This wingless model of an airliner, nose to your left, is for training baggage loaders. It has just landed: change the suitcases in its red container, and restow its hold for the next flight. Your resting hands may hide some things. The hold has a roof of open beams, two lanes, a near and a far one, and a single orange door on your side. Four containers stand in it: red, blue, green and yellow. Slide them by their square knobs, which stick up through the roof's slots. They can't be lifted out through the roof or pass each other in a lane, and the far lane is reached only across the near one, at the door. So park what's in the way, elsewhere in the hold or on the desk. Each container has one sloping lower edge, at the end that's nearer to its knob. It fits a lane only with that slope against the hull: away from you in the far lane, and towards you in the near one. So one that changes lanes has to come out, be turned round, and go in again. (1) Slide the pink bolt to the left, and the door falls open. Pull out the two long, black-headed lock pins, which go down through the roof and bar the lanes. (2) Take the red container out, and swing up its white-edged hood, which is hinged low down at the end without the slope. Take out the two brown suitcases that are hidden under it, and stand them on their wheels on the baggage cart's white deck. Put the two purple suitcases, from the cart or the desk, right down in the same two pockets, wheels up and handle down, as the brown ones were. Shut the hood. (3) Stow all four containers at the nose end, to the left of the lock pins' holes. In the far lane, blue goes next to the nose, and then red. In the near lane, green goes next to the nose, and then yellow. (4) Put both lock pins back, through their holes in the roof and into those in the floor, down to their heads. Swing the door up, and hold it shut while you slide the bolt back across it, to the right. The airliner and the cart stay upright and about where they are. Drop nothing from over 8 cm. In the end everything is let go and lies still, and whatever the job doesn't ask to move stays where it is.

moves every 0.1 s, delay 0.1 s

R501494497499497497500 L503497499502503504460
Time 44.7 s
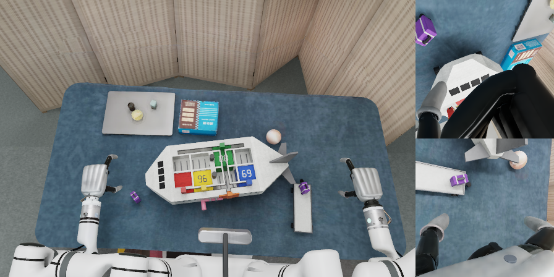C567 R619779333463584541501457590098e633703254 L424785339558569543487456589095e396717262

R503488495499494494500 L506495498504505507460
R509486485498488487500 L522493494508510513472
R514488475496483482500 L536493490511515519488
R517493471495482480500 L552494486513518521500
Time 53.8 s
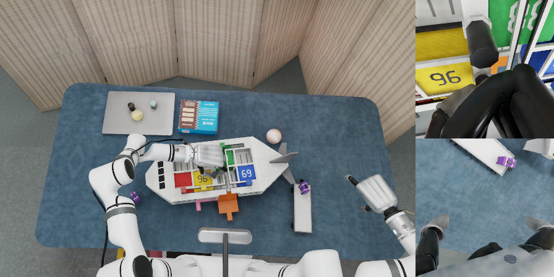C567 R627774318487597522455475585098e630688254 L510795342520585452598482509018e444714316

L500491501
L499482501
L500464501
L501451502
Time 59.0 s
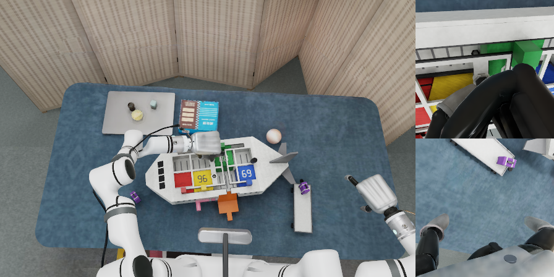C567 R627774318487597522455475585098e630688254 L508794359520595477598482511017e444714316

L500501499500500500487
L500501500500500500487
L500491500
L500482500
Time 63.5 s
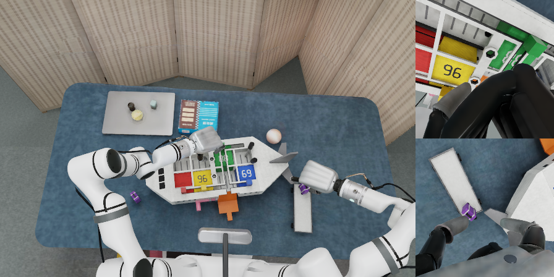C567 R583780327489599498411491545042e623684277 L503782354519595475585497552034e440684311

R438511509495479497500 L439500476
R439512509496478497500 L443501476
R439513509496477497500 L446502477
R445517507495477496500 L460501483
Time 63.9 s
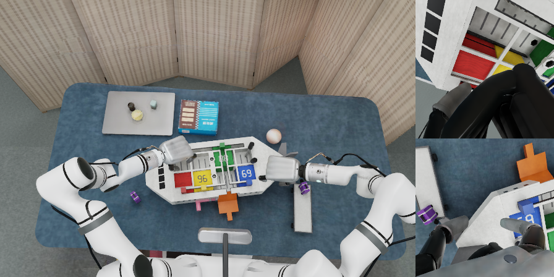C567 R558785332495599488401497517042e613688293 L479782346519595475585497552034e426681304

R451519506496476496500 L472501489
R471522501497483498500 L488499495
R488523498499491499500 L495500499
R499522497499497499500
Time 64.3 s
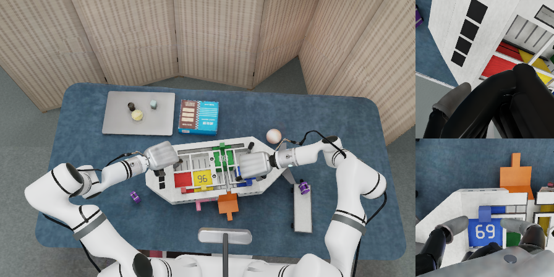C567 R543792335502599483400501490042e598698307 L470782342519595475585497552034e422681300

R499518498
R500511498
R500505498
hold
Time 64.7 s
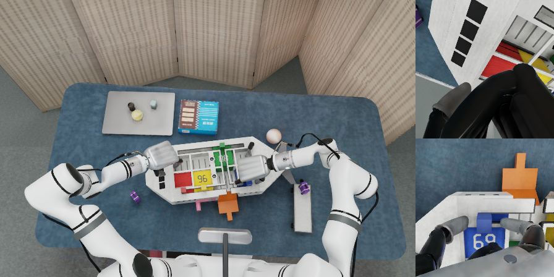C567 R542798335503598482401501489042e597704308 L470782342519595475585497553034e422681300

hold
hold
R501501498
R501501498
R501501498499500500460
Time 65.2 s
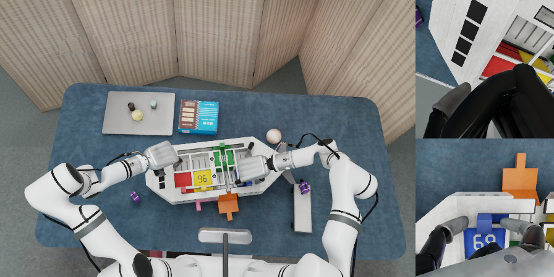C567 R542798335503598482401501489042e597704308 L470782342519595475585497552034e422681300

R501500499500500500460
R500500500500500500488
R500500500500500500488
R500500500500500500488
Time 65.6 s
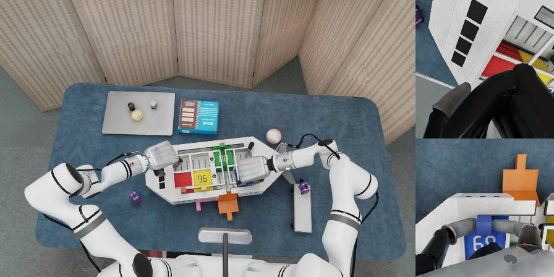C567 R543798334503598482401501489016e597704308 L470782342519595475585497553034e422681300

R492500499
R484499497500500501490
R475499496
R471499496
R468500495
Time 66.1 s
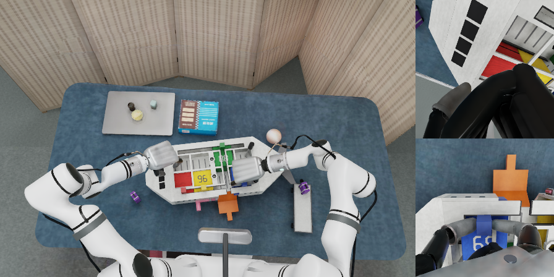C567 R538798334503598482401501489017e595703309 L470782342519595475585497552034e422681300

R469500495
R476499496
R482499497
R490499499
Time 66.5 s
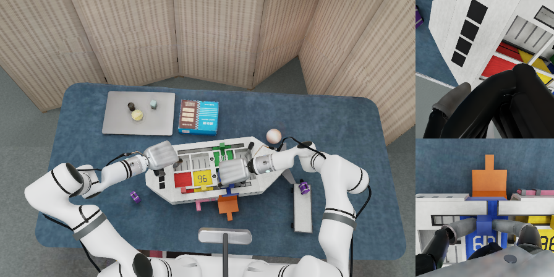C567 R526798332502598482401500489017e591702311 L470782342519595475585497552034e422681300

R495500499
R498500500
R498499500
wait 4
R498499500
R498499500
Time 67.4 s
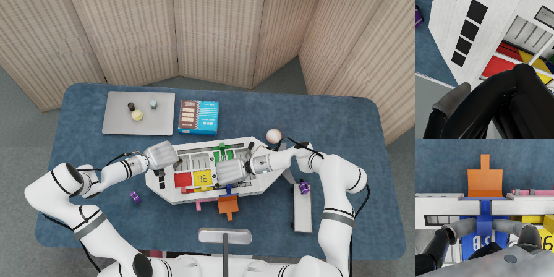C567 R524798332502598482401500489017e590702311 L470782342519595475585497552034e422681300

R499499496
R500500493
R502500494
R503500494
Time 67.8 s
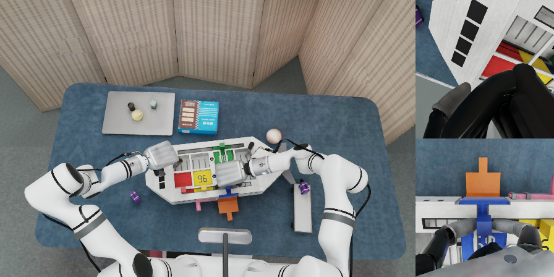C567 R523798330502598482401500488017e590701311 L470782342519595475585497552034e422681300

R502499494
R502499495
R502499495
R502499494
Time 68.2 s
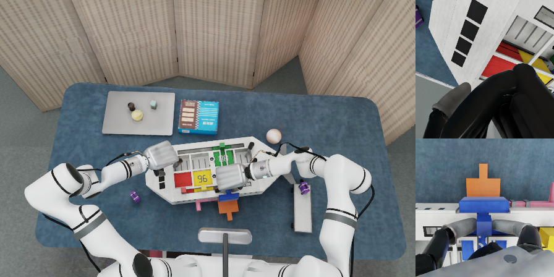C567 R523798327502598482401500488017e592700310 L470782342519595475585497552034e422681300

R502499494
R502500494
R502500496
R502499498
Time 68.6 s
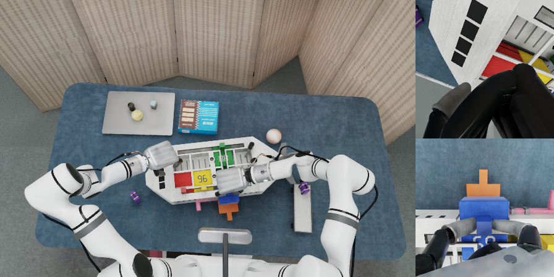C567 R524798324502598482401500488017e593699309 L470782342519595475585497552034e422681300

hold
hold
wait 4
R501500493
R503500486
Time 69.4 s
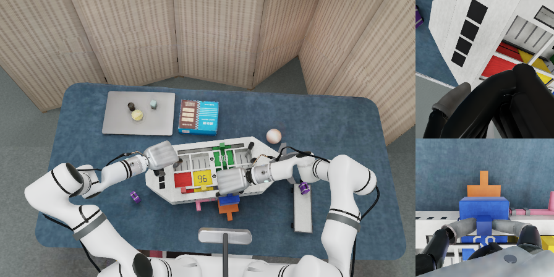C567 R524798323502598482401500489017e594699309 L470782342519595475585497552034e422681300

R504500479
R504500476
R504500474
R505499474
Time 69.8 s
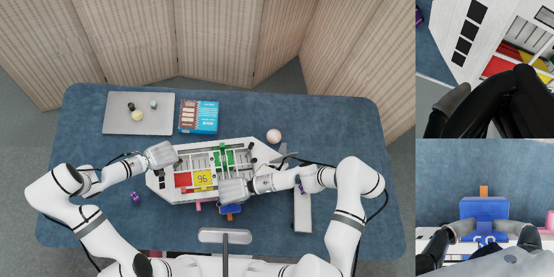C567 R525798314502598483401500488017e599697306 L470782342519595475585497552034e422681300

R505500475
R504500475
R506500479499494500490
R508500482499487500490
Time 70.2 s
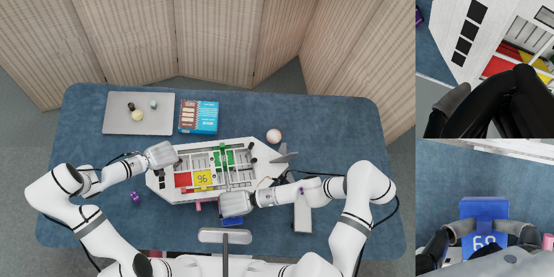C567 R527798304502598482401500487017e603697304 L470782342519595475585497552034e422681300

R517503488500477500490
R523504489499470500490
R529505492500467500490
R530505492500467500490
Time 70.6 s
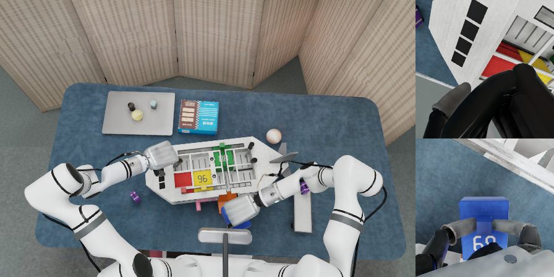C567 R534799300508598484411500455017e595697308 L470782342519595475585497552034e422681300

R532506494500467500490
R532506495499467500490
R533506496499467499490
R533507496499468499490e461523505
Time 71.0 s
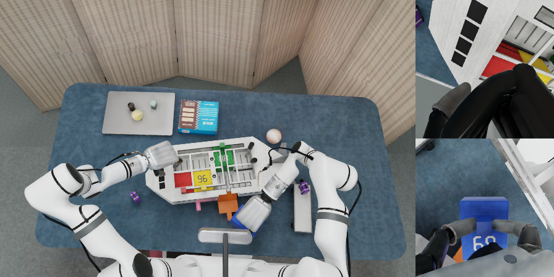C567 R547801299514599490441500419017e583705313 L470782342519595475585497552034e422681300

R533508497499468499490e460524502
R533507497499468498490
R532508499499467498490
R532510500499468498490
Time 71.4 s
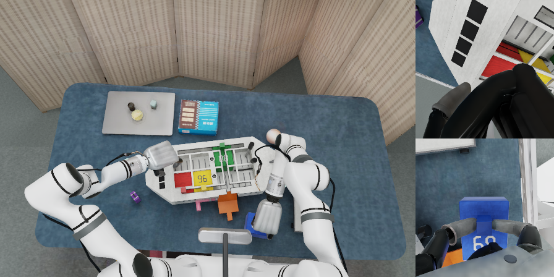C567 R559804298516599498484500401017e569714314 L470782342519595475585497552034e422681300

R528511499499469498490
R525512500500470497490
R516512501501478498490
R509511501500485498490
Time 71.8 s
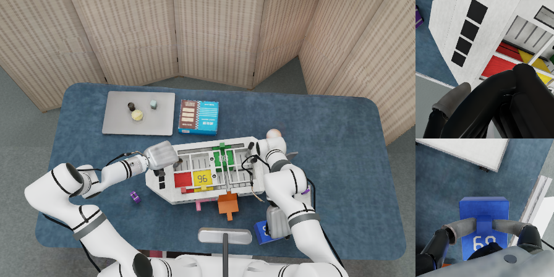C567 R569809297516599504527500404017e558720312 L470782342519595475585497552034e422681300

R505511501500492499490
R502512499500497499490
R502507500500499499527
R502502499500500499527
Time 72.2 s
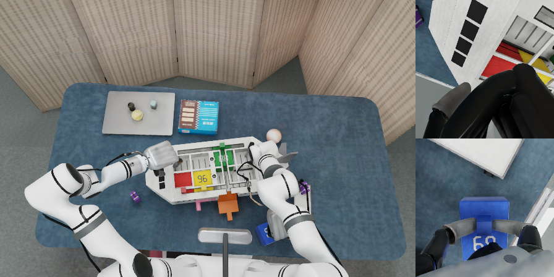C567 R570814298516599506536500407018e554724310 L470782342519595475585497552035e422681300

R502500500500500499516
R501500501500500499505e495501498
Re495501498
hold
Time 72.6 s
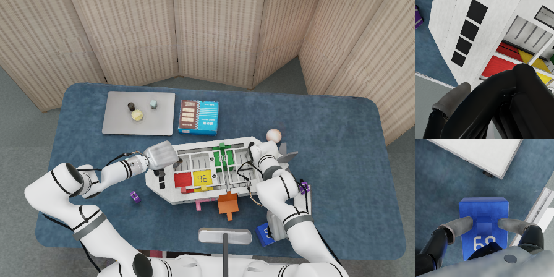C567 R570814298517598506536499407033e554725310 L470782342519595475585497552035e422681300

hold
hold
hold
hold
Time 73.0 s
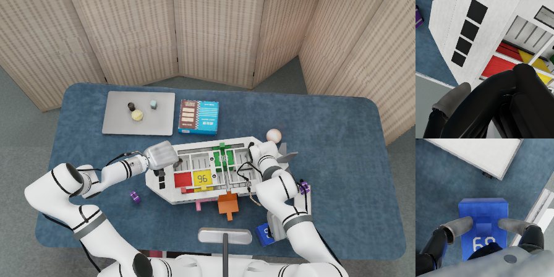C567 R571814298517598506536499407033e553725309 L470782342519595475585497552035e422681300

hold
hold
R500481500 L506500497500503500500
R500463500 L512500495500507499500
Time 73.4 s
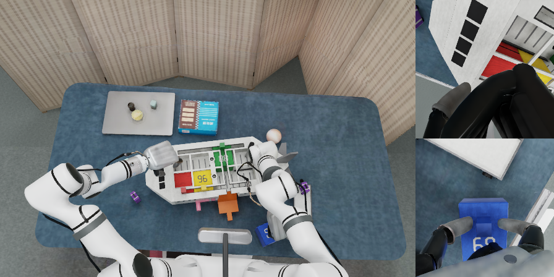C567 R571812297517598505536499407033e554724310 L470782342519595475585497552035e422681301

R498465502499515503500 L528501490500512498500
R496476499497529506500 L540502486500515498500
R498481496496535506500e542496509 L551503482499518498500
R496482495496535506500e540494506 L554506480499519498500
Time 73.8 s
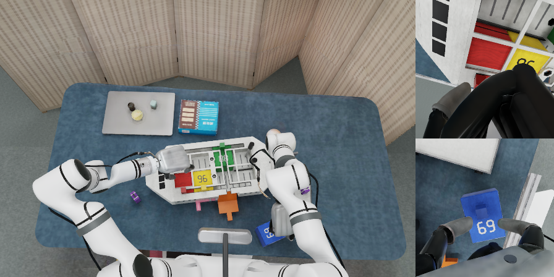C567 R570800297513599499511497401033e561713313 L482783337516595472593495536035e426683304

R497484496496534506500 L549513483500518497500
R497484495496534506500 L541518485499517498500
R496484494496534506500 L522521490499510499500
R495485495496534506500 L509521496500504499500
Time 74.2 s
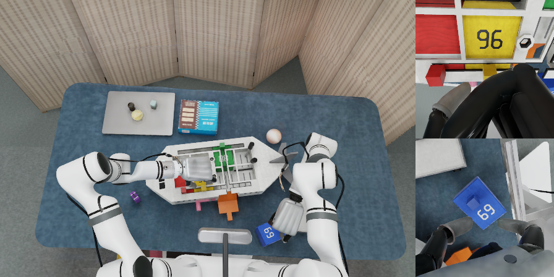C567 R568793294501599489463490408033e578710313 L499788331511594468599493514035e434690311

R496486496496535506500 L501521498
R496487496496535506500e546484485 L502517498
R497489497496532505500 L502509499
R497490498497530505500 L501503499
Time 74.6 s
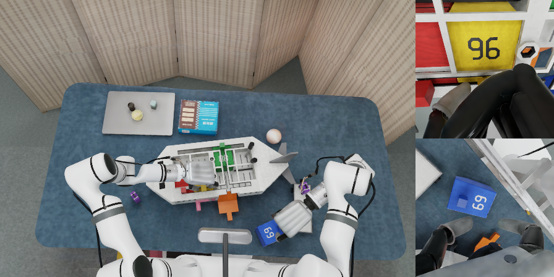C567 R566788292486598486425480436033e595704309 L500796330510594467599493512035e435697313

R499494499498523503500
R501497500498516502500
R501499501499508501500
hold
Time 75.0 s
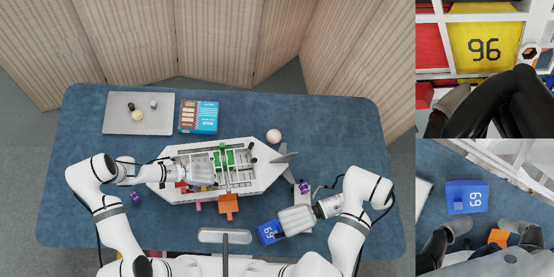C567 R565786291477597489412475461033e604702304 L500796330510594467599493512035e435697313

hold
hold
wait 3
L500500500500500500463
L500500500500500500463
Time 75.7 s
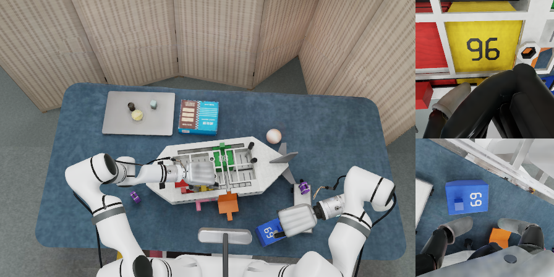C567 R566786291477597489411475462033e605702303 L500796330511594467599493512026e435698313

L500500500500500500487
L500500500500500500487
L500500500500500500487
L507499502500501499490
L514499503500502498490
L522499503
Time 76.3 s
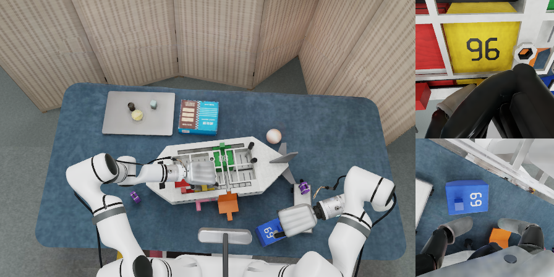C567 R566786291477597489411475462033e605702303 L502796330511594467599492511018e436698314

L526499504
L528499504
L527499504
L527499504
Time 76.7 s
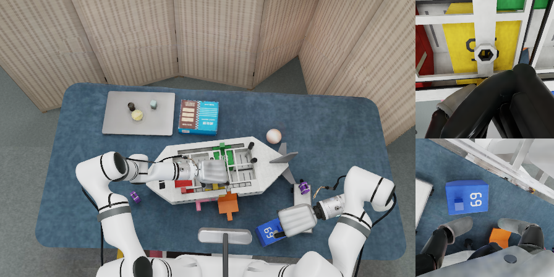C567 R566786291477597489411475462033e605702303 L511796331512594467599491510018e440699315

L527499504
L521499503
L514500502
L507500502
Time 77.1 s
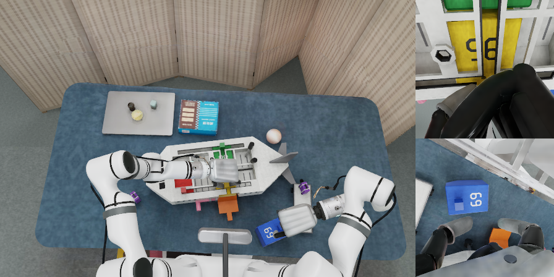C567 R566786291477597489411475462033e605702303 L521796332512594467599491510018e446700317

L502500501
hold
hold
hold
